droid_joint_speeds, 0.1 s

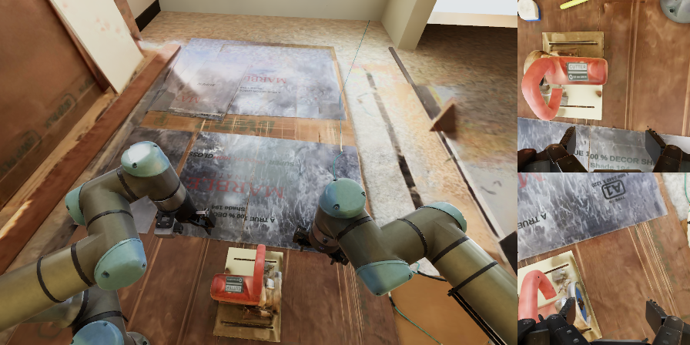R joints 119 -112 114 -98 -95 -129, 254 -129 286, 12 -4 -99, -36 -93 -1, 80. L joints 35 -121 118 -97 -92 -54, 286 211 304, 7 -15 -99, 0 99 -15, 79. Camera -79 13 974, 67 5 -75, 9 -100 2

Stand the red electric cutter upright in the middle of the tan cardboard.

[0.59, 0.41, -0.16, -0.31, -0.07, -0.04, 0.15, 1.17, 0.09, -0.25, 0.22, -0.45, 1.16, 0.04]
